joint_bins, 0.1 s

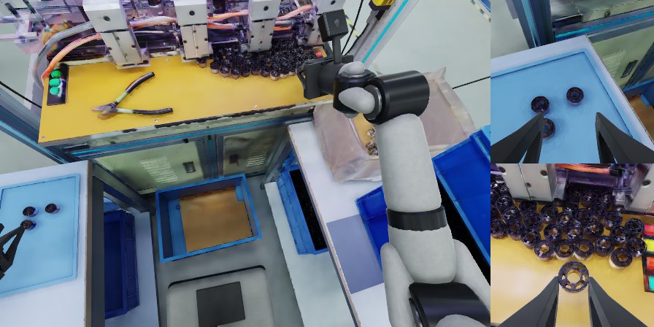R joints -13 23 4 -104 18 57 -13, 626 -273 275, 79 14 -60, 19 -98 2, 24. L joints -3 78 -42 -87 61 -25 -12, 401 417 97, 81 -24 -53, -29 -96 0, 42. Camera 268 -40 652, 37 -14 -92, -16 -98 9

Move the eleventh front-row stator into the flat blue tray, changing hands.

131 132 125 121 130 128 124 56 125 130 127 125 125 128 122 119
